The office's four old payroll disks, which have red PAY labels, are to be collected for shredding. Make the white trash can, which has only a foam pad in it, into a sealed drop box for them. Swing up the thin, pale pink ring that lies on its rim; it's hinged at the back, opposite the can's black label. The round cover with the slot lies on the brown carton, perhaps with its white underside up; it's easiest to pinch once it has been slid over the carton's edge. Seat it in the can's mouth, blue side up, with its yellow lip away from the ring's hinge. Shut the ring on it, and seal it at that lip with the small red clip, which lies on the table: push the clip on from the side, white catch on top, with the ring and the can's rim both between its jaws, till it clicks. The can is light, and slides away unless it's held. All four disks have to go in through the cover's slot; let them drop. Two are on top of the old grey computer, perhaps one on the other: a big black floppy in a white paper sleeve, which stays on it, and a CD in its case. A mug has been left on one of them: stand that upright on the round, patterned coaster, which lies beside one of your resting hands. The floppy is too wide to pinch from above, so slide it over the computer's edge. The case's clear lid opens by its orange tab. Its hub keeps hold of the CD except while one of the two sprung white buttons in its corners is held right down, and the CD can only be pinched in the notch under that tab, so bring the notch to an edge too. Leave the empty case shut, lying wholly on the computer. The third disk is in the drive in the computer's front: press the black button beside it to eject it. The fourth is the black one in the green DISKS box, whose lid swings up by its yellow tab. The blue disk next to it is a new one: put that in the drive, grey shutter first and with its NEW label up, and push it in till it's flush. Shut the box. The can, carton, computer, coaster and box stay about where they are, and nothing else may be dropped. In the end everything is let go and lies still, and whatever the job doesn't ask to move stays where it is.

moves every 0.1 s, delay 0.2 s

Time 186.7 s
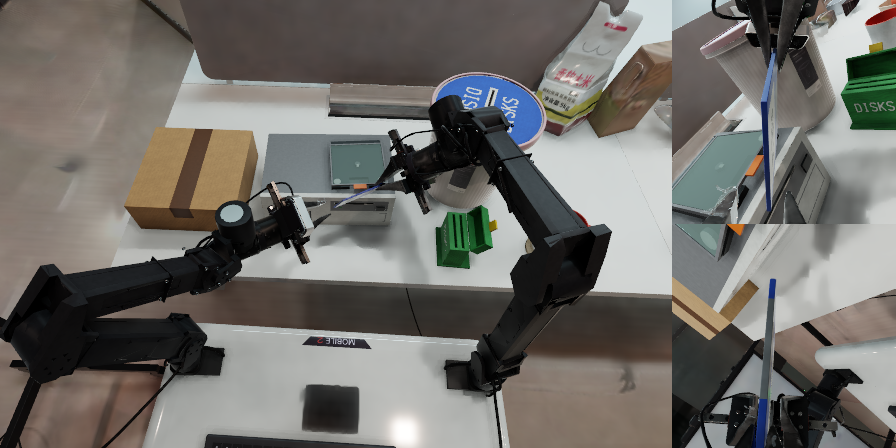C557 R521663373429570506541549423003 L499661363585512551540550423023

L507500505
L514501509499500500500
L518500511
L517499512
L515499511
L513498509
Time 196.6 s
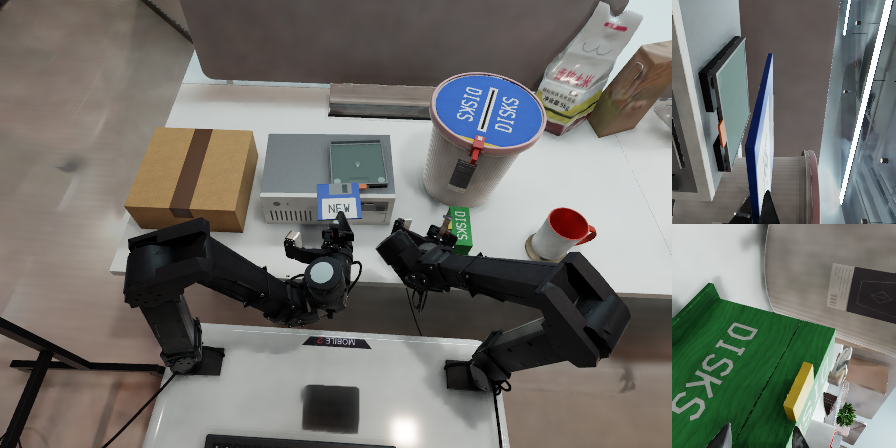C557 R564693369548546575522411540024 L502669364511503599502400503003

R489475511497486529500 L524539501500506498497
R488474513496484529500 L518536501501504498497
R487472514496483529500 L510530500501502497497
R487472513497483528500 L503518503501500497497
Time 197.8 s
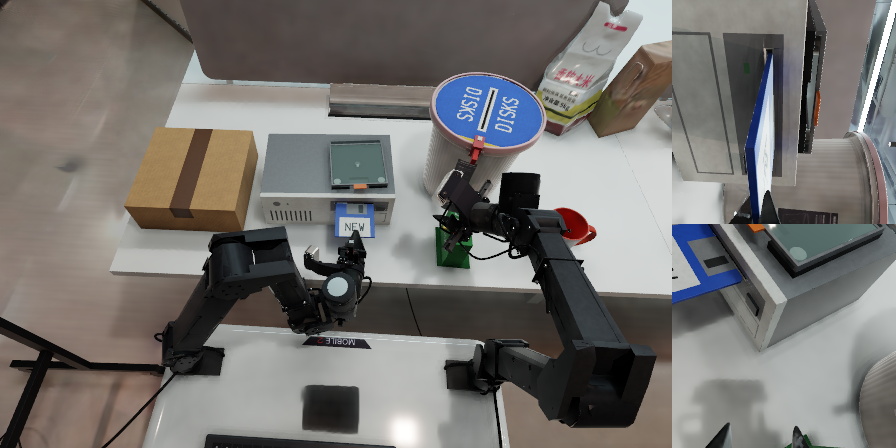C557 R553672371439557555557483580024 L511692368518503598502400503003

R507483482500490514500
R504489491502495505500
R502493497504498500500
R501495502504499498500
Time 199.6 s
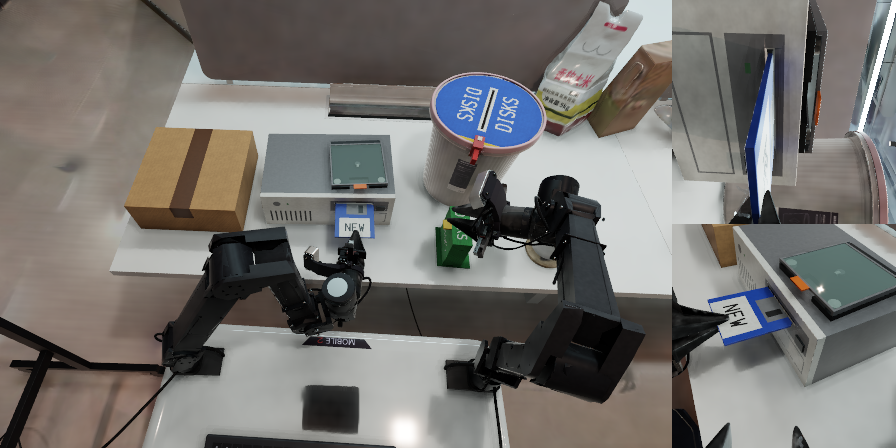C557 R555663363419539544547499588024 L511692368518503598502400503003

L500500507
L499500508
L500500507
L500500507501500501497
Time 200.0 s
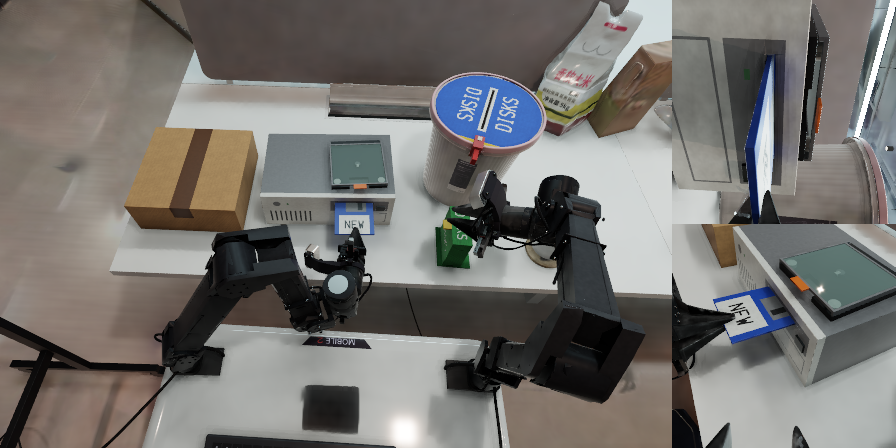C557 R555663363419539544547499588024 L511692370516502599501400502003

L500500508
L500500507
L500500507
L500500508501500500497
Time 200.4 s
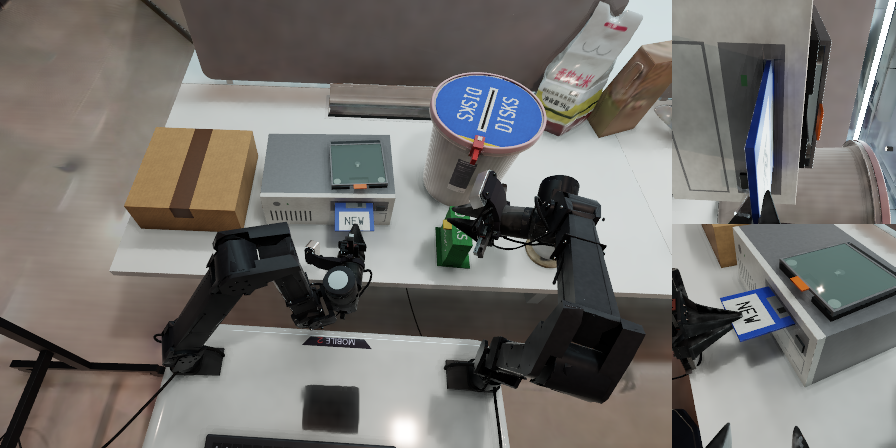C557 R555663363419539544547499588024 L511692373516502599501400502003

L500500507
L499500507
L499500508501501501497
L500500508
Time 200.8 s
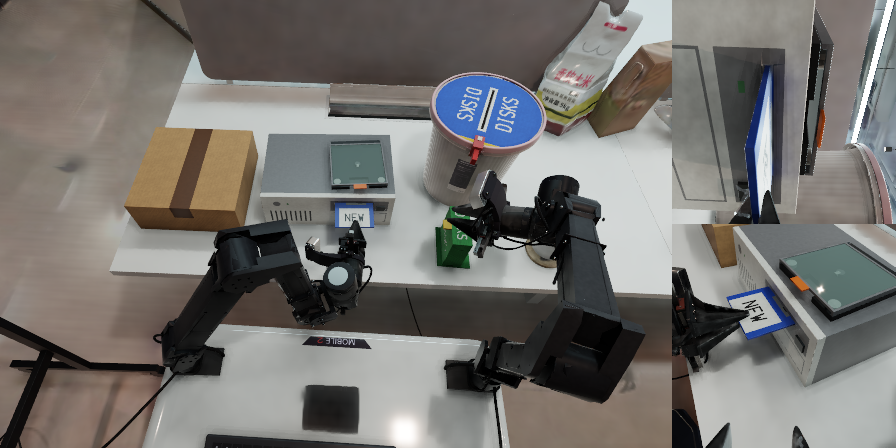C557 R555663363419539544547499588024 L511693375515501599501400501003

L500500507
L499500508
L499500507
L500500507
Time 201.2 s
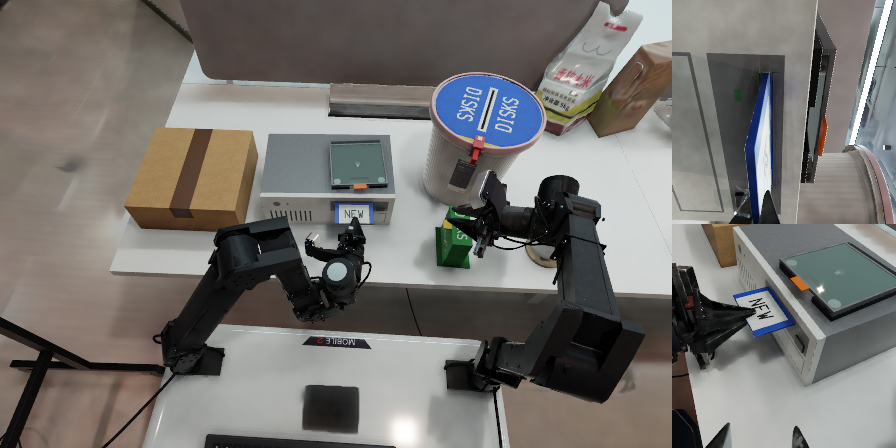C557 R555663363419539544547499588024 L511693378516501599502400500003

L499500508501500500497
L499500508
L500499507
L499499508
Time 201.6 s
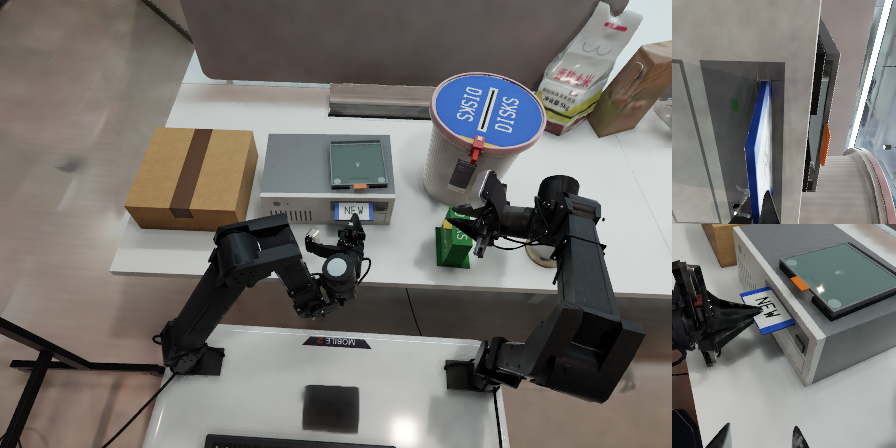C557 R555663363419539544547499588024 L511693380516500599502400500003

L499500507
L500500507
L499500508
L499500508
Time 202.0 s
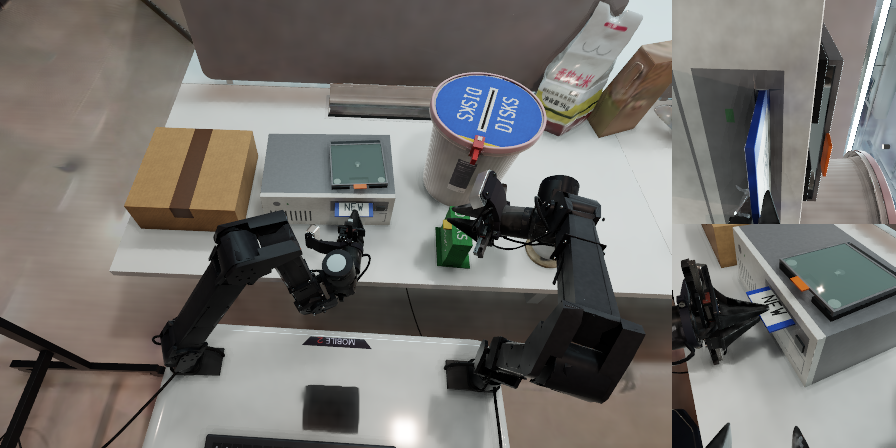C557 R555663363419539544547499588024 L511693383516500599502400499003

L500500505
L500500502
hold
hold
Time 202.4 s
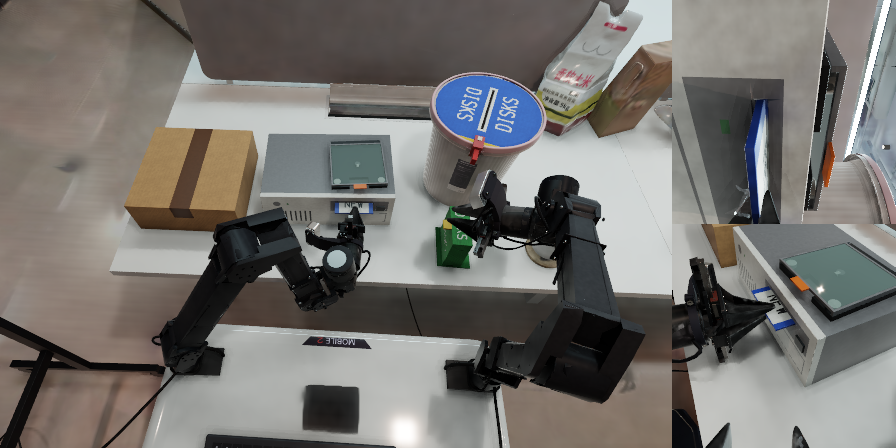C557 R555663363419539544547499588024 L511693385516500599502400499003

L499500501500500500514
L499500501500500500514
L499500501500500500511
hold
hold
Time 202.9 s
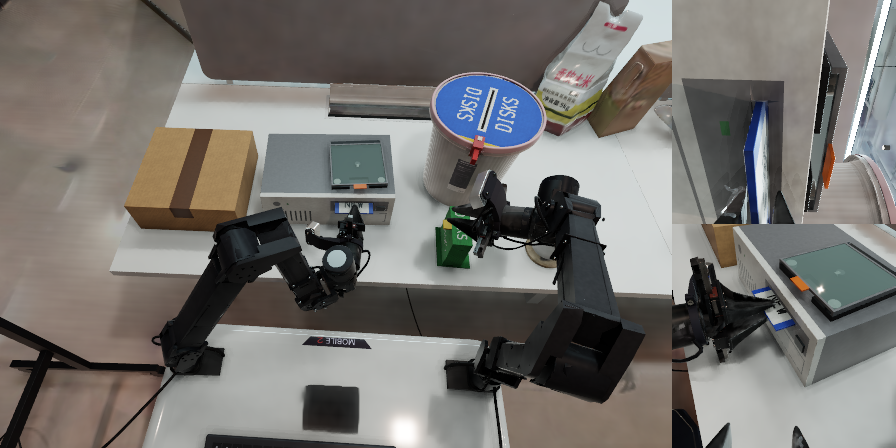C557 R555663363419539544547499588024 L511693385516500599502400499015

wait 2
L501500491
L501500483
L501499479
L499497482
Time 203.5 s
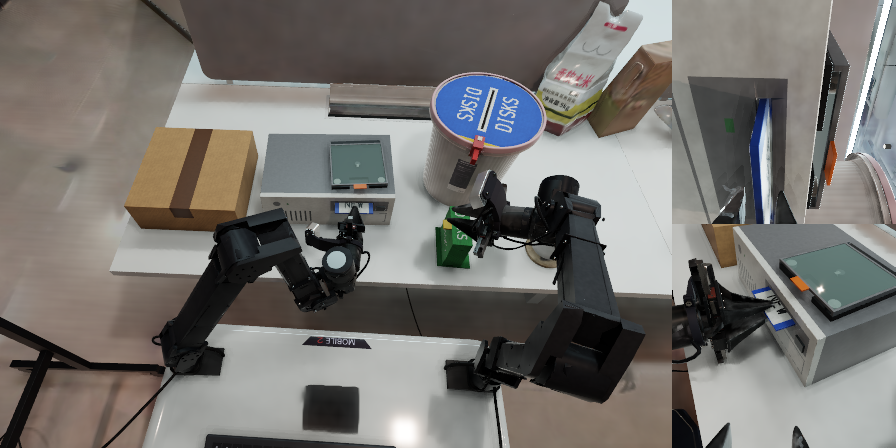C557 R555663363419539544547499588024 L511693383517500599502400500016

L498497490
L498497496
L498496499502499511483
L498495499503500523483
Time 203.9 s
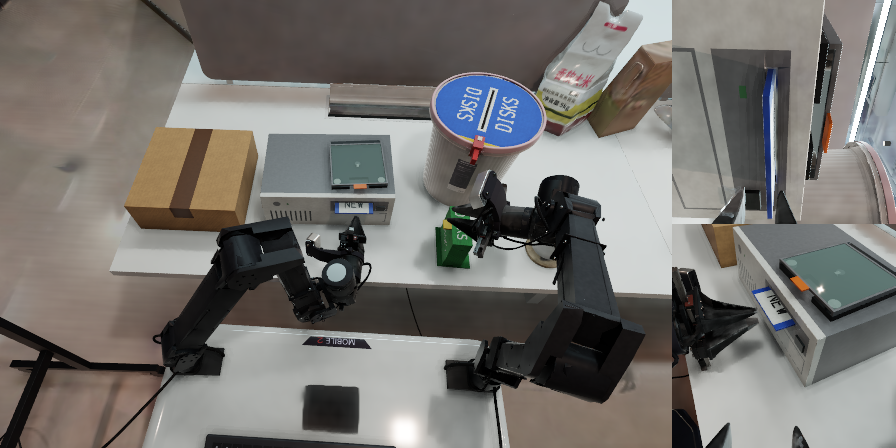C557 R555663363419539544547499588024 L511693377517500598502400500016

L498494499504500538495
L499495499505500548500
L499498500505501553500
L499499500505501555500
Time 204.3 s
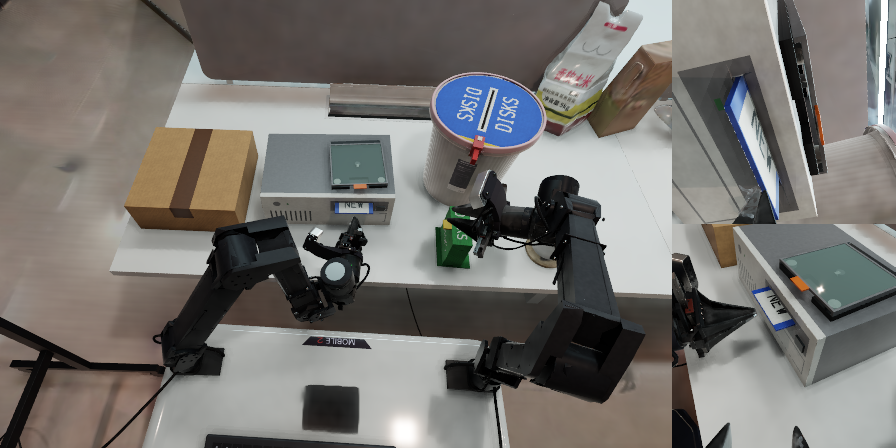C557 R555663363419539544547499588024 L511691377517501598533406495000

L500502502505501555500
L500503503506501556500
L500503503505501553500
L500503503505501549500
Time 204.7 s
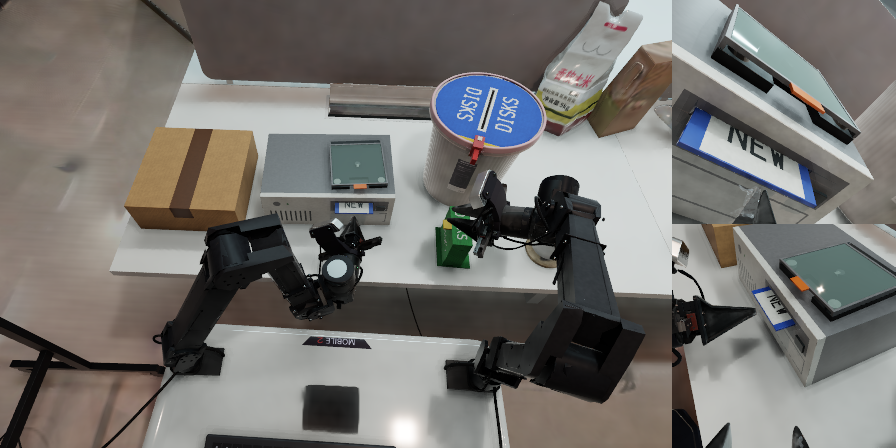C557 R555663363419539544547499588024 L511690378517505598584447488000

L500502508504500534500
L500500512503500520500
L500501516501500509500
L500501518500500504500
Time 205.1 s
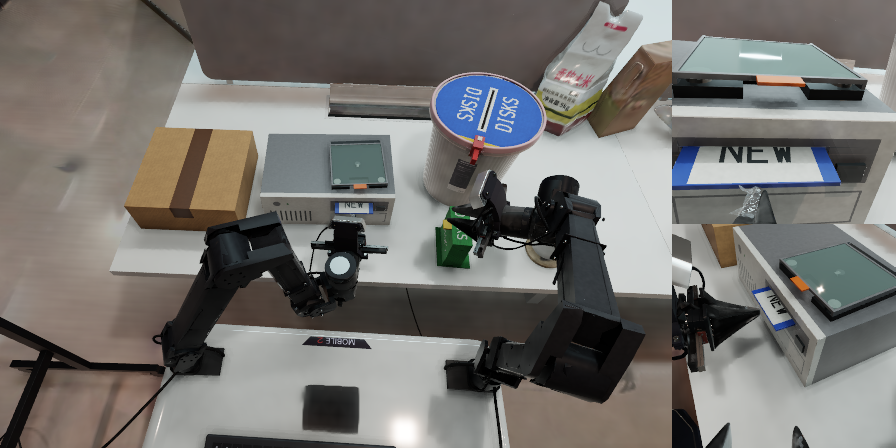C557 R555663363419539544547499588024 L512690379515507599599494485000

L500501515
L500501511
L501501509
L501501509
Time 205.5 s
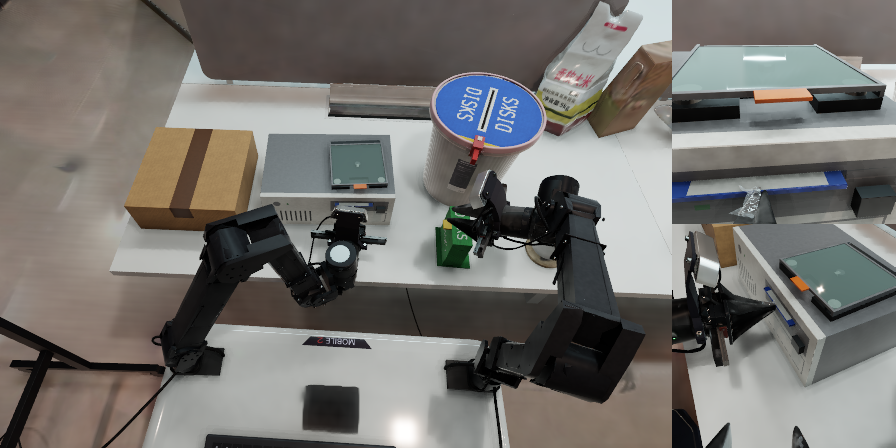C557 R555663363419539544547499588024 L512690386515507599599501485000

L500501506
L500500504
L500500504
L500501504
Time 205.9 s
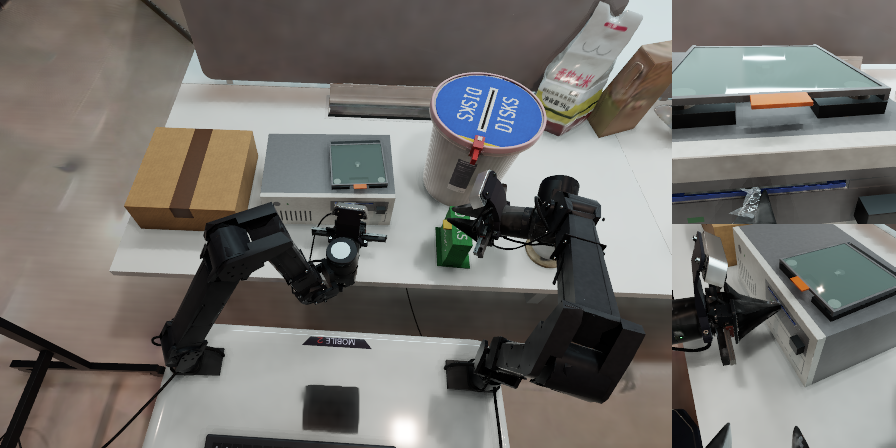C557 R555663363419539544547499588024 L513690387515507599599501485000

L500501504
L500500504
L500500504
L500501504
R508497501497506503514 L500499492
R515494503494512506514 L500498481
R523491508490520511508 L494489472498505502500
R527490511486525515500 L488477470497510501500
R524491512487524518500 L482469474495515502500
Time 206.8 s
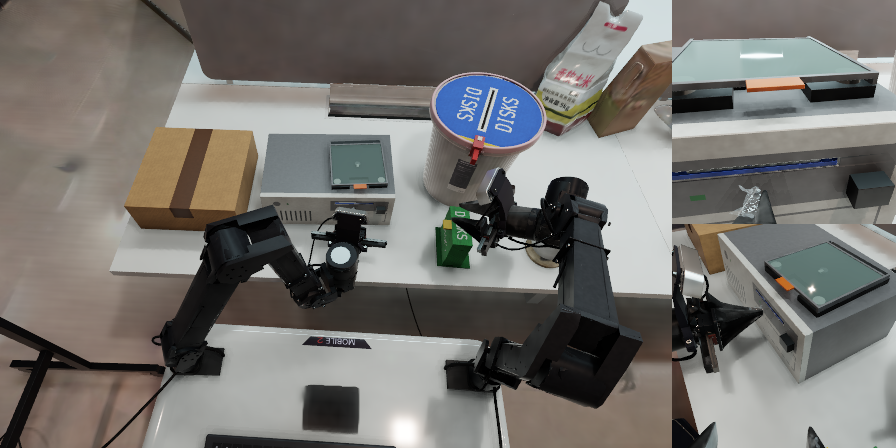C557 R559661365422537550556505583036 L513690383517509598598503482000

R518493512489521520500 L481470476493519503500
R513495512492518521500 L480472477492520504540
R511494511495516521500 L480475478491520505540
R510493511496515521500 L480476477491521506540
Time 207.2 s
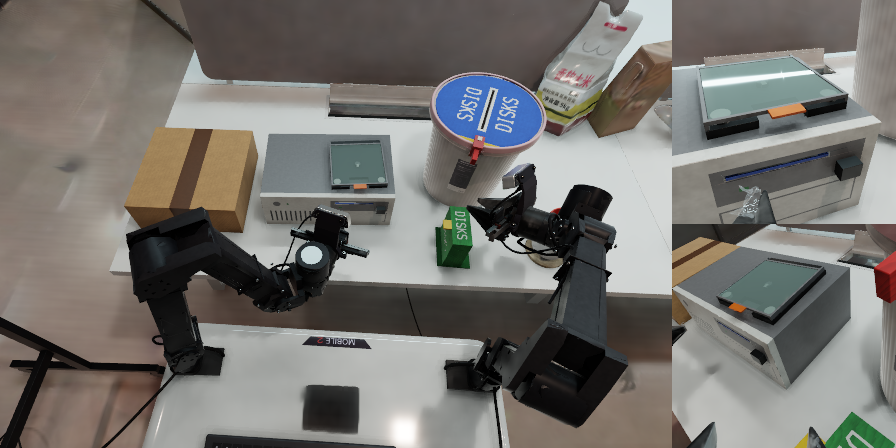C557 R569658369432529567573530562037 L505678373535515592593504464005

R510493511497515520500 L480477475491521507539
R511492513497517521500 L480479474491521508526
R513492515496519522500 L480480474491521508511
R514491517496521526500 L484484479493517506500
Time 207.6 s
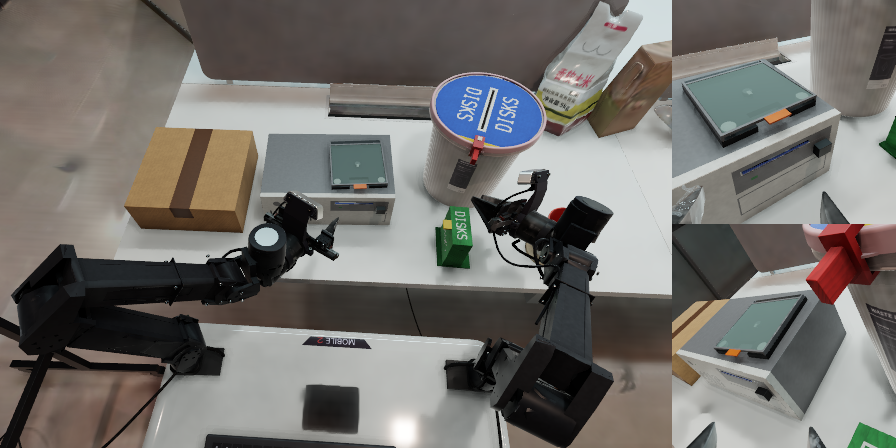C557 R572657372439516578572552546037 L496665365557525578580503441062

R515491518496522528500 L489489483494514505500
R515490519497524530500 L495496491496508504500
R516490520497524530500 L499498496499504502500
R517490519496525530500
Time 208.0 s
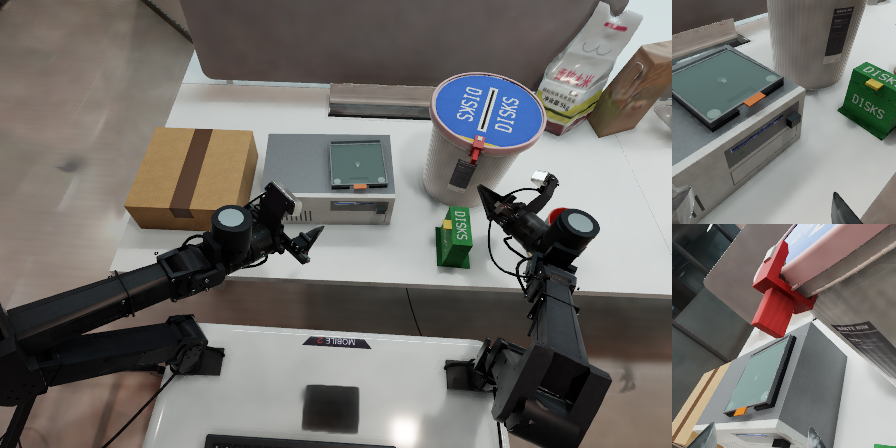C557 R577656378455504589559576526037 L491659358569535563567501426068

R518491518496525530500 L500497501
R518493517496525530500 L500497501
R519494517497525530500 L500497501
R518494514497521525500 L500497501
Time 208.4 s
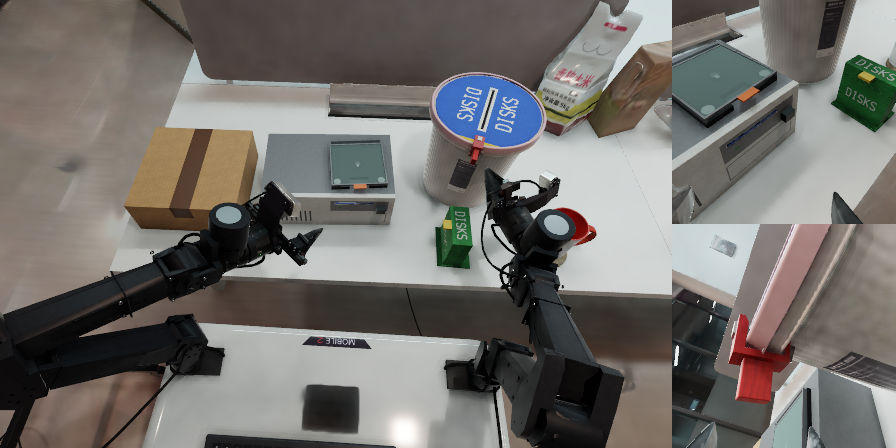C557 R581655384481499598532594508037 L491659358570536561565501424068

R516494511498518520500 L500497501
R512496506499512511500
R509499502500507505500
R507498500501504501500
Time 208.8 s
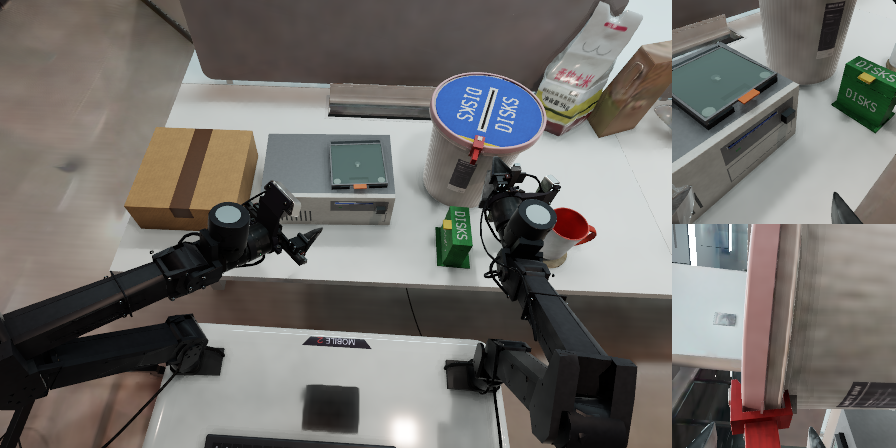C557 R586654388503501600505600499037 L491659358570536561565502424068

R505498501501503500500
R505498501501503500500
R505497500501503500500
R504497500
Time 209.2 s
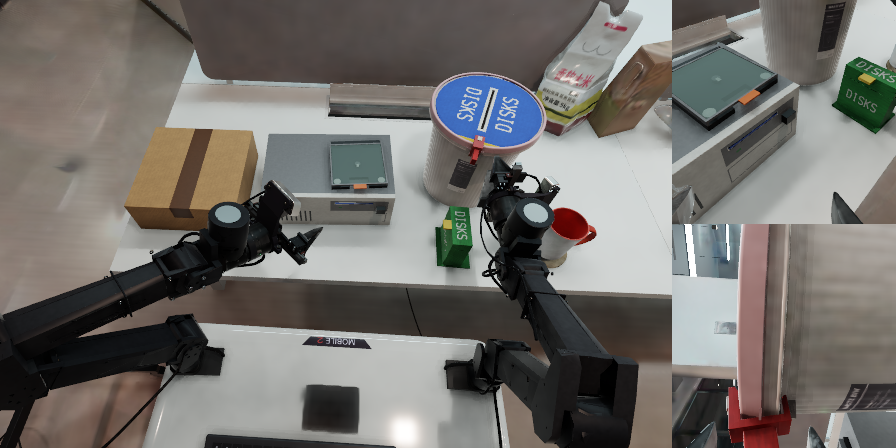C557 R586655388505501600502600498037 L491659358570536561565502424068

R502497500
R502497500
hold
hold
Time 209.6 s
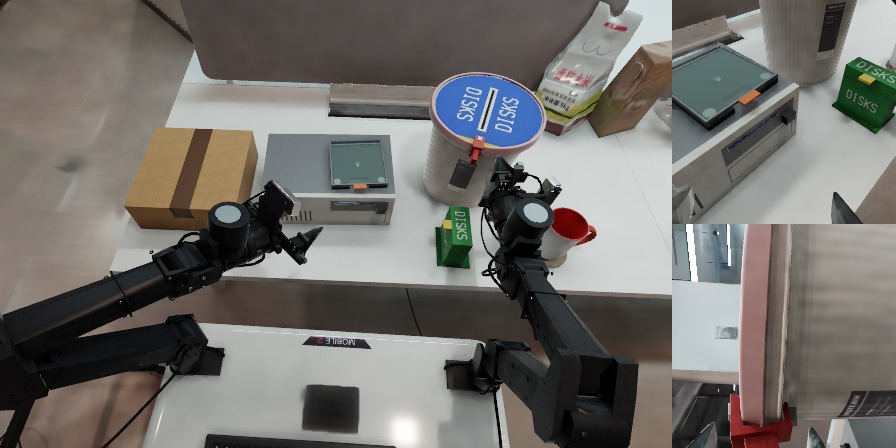C557 R587654388507501600502600499037 L491659358570536561565502424068

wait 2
R500500508
R500500516
R500500517
R500499515
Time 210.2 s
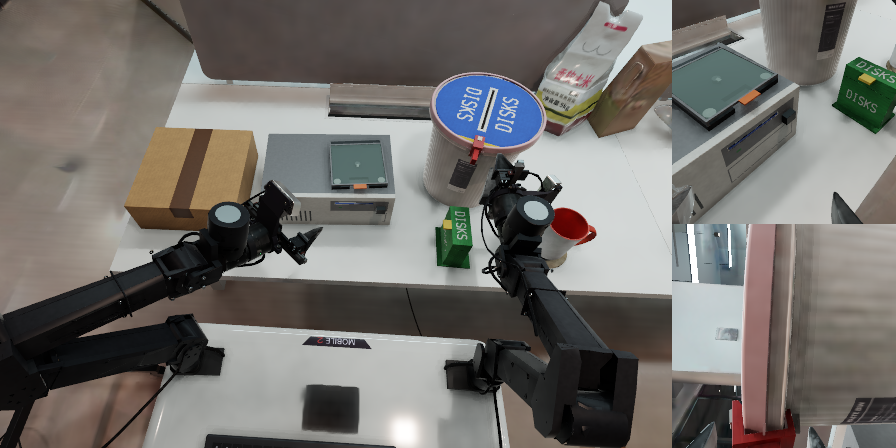C557 R588654390507501600502600499037 L491659358570536561565502424068

R499499512
R499499510
R499500506501500500478
R499500502500500500478
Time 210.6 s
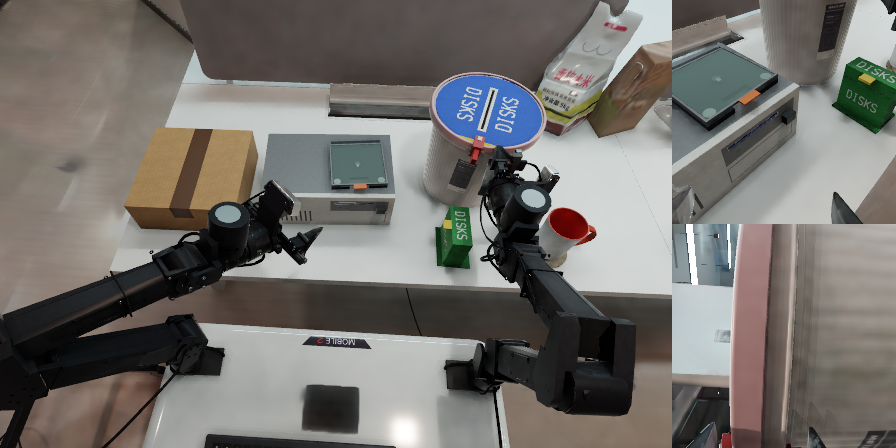C557 R588654396507501600502600499037 L491659358570536561565502424068

R499500500500500500487
R499501500500500500492
R499501500500500500493
R499500500500500500493
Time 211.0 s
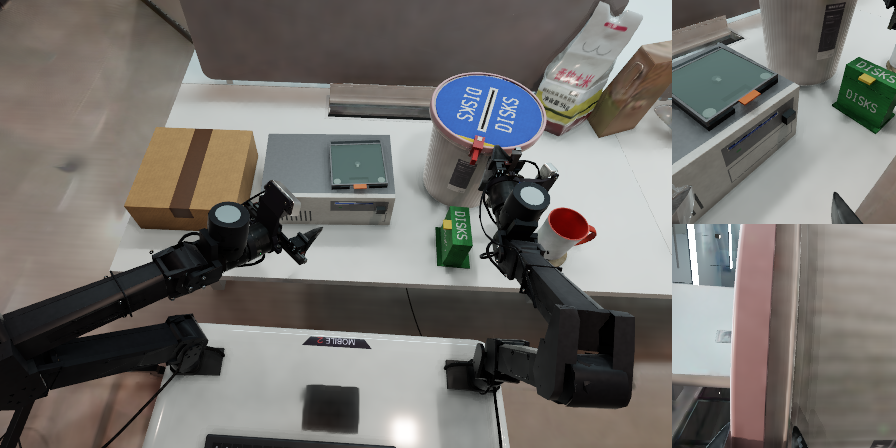C557 R588654397508500600502600500023 L491659358570536561565502424068

R499500497
R498500495
R497501492
R497501492
R497501492
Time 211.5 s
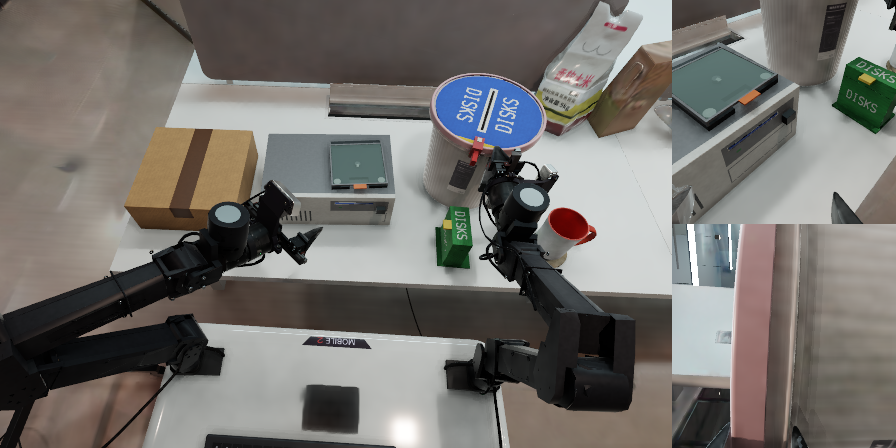C557 R588654396508500600502600500023 L491659358570536561565502424068

R497501492
R497501495
R498501498
R498500499
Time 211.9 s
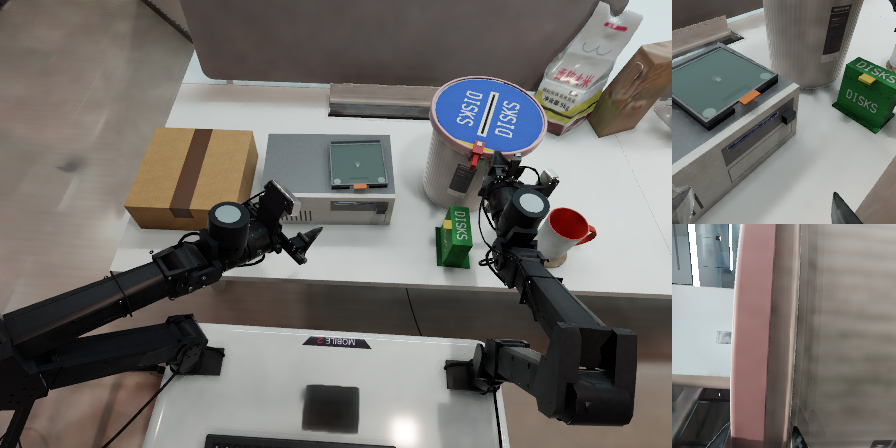C557 R588654393508500600502600500023 L491659358570536561565502424068

R498500499
R498500499
R498501499
hold
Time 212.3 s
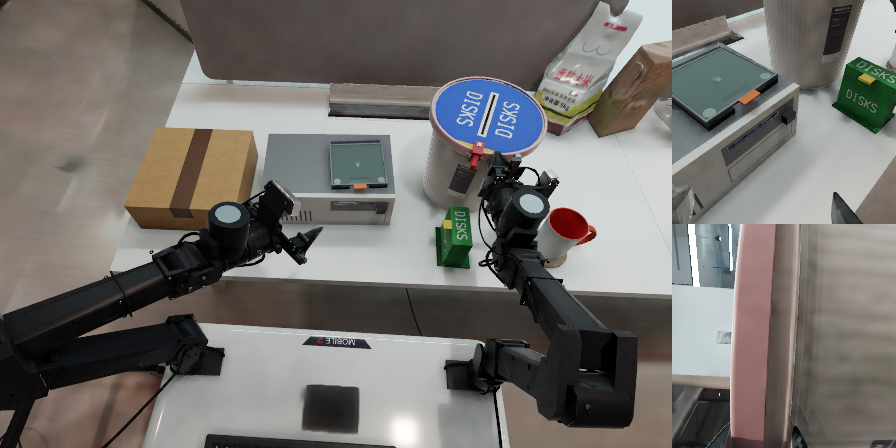C557 R588654393509500600502600500023 L491659358570536561565502424068

hold
hold
hold
hold
hold
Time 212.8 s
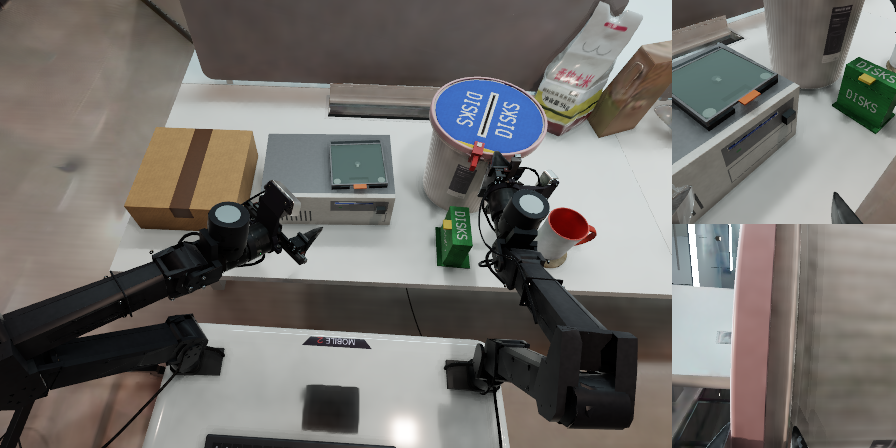C557 R587654393509500600502600500023 L491659358570536561565502424068

hold
R499500500500499500520
R499500500500499500520
R501501500499500500513
R503500500
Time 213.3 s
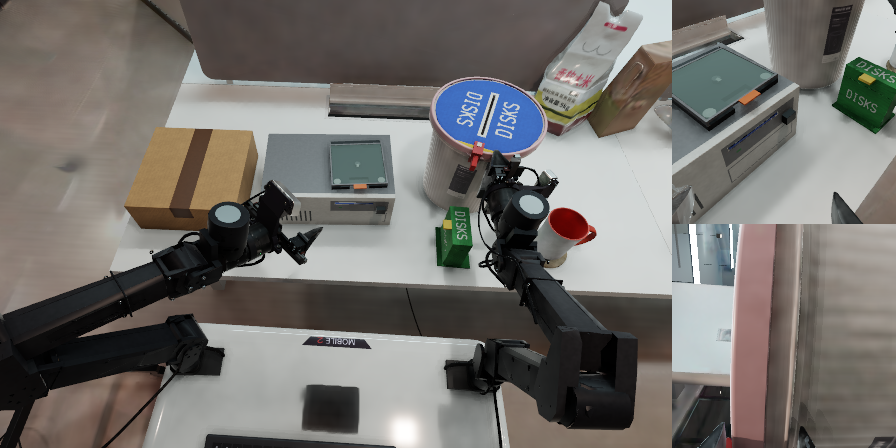C557 R587654393507500600502600500034 L491659358570536561565502424068

R503501501
R502501501
hold
R501500489
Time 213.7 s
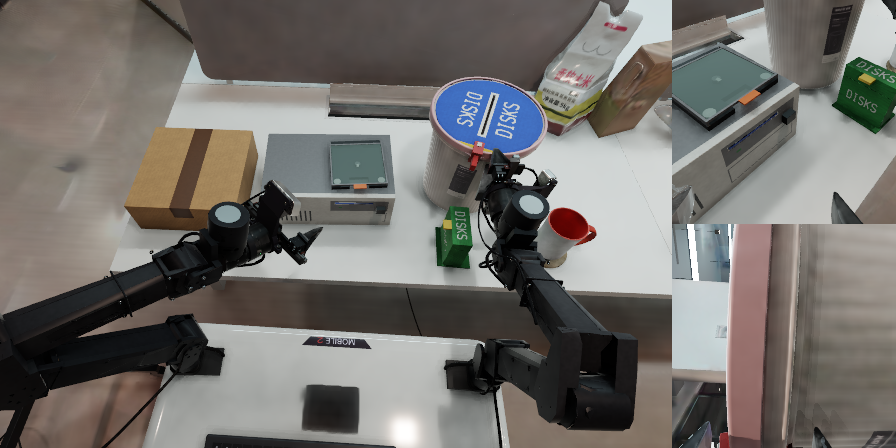C557 R586654393506500600502600500041 L491659358570536561565502424068

R501500477
R500500467496500494529
R500502464492500489529
R499504469490499486516
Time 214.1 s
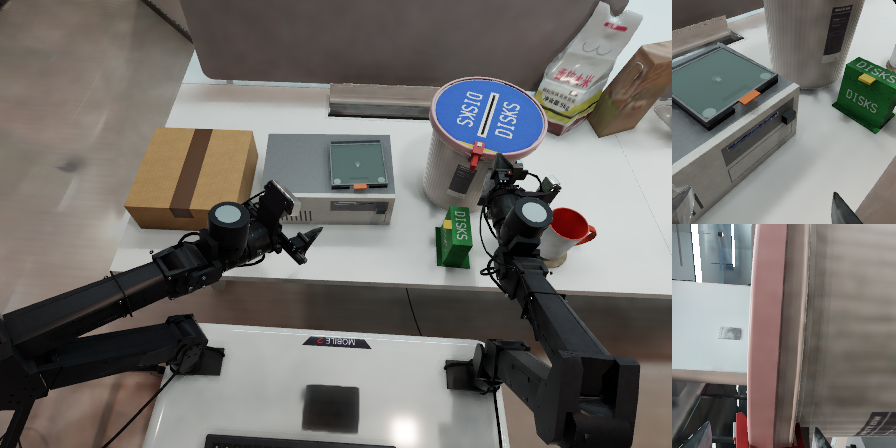C557 R586652387507499600503600500047 L491659358570536561565502424068

R499508475489499487500
R499507486492499492500
R499504495496499496500
R499503500
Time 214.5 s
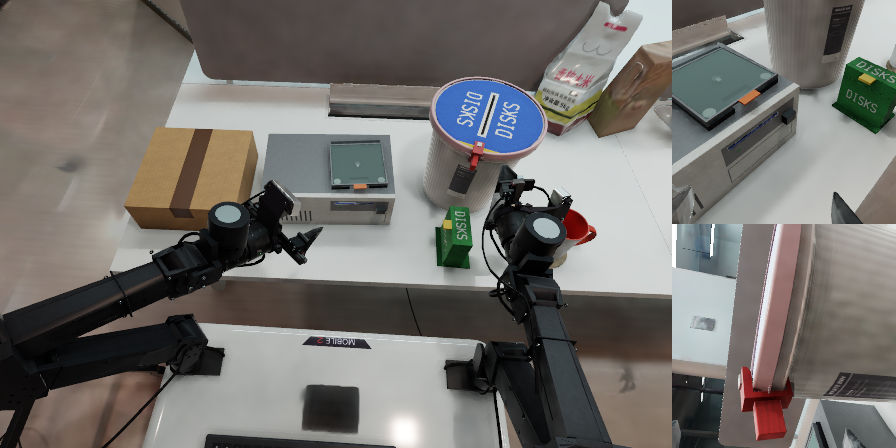C557 R586651375507507599517598491069 L491659358570536561565502424068

hold
hold
hold
hold
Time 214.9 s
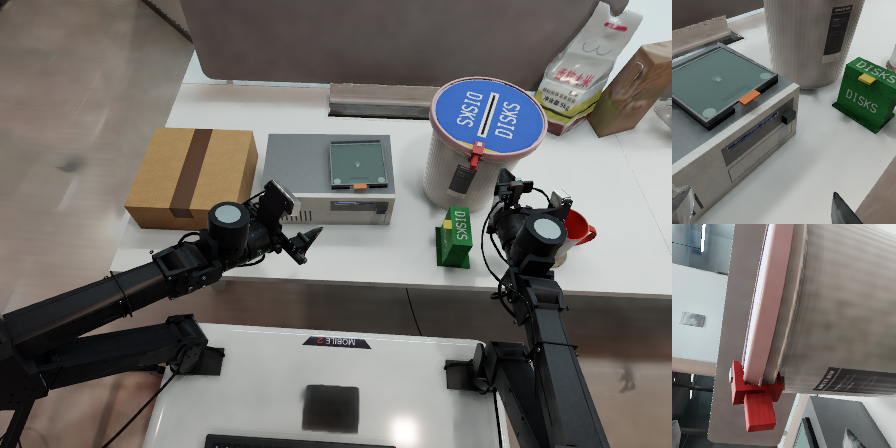C557 R586653375507510599519598489069 L491659358570536561565502424068

hold
hold
hold
hold
hold
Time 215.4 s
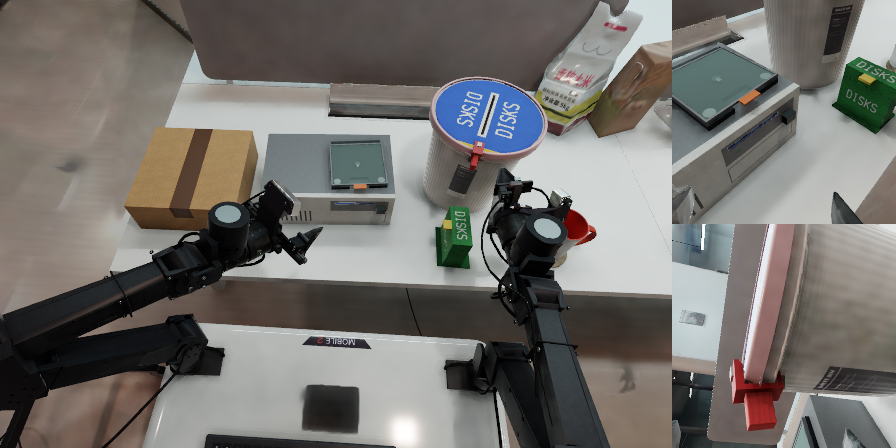C557 R586652375507510599519597489069 L491659358570536561565502424068

hold
hold
hold
hold
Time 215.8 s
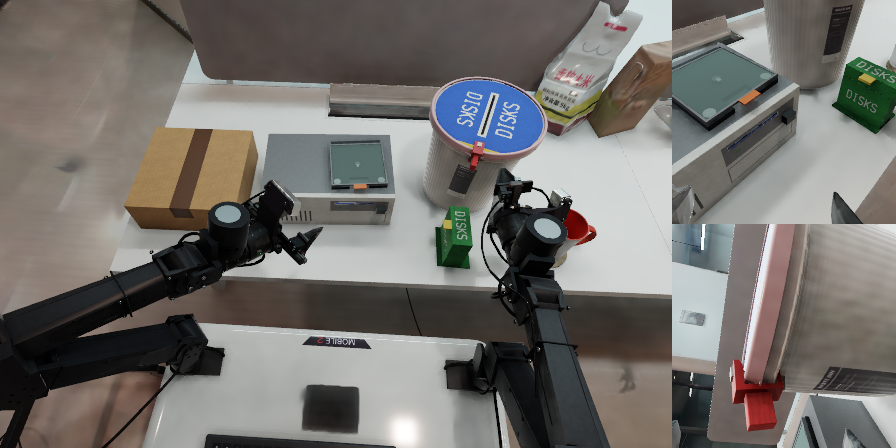C557 R586652375507510599519597489069 L491659358570536561565502424068

done
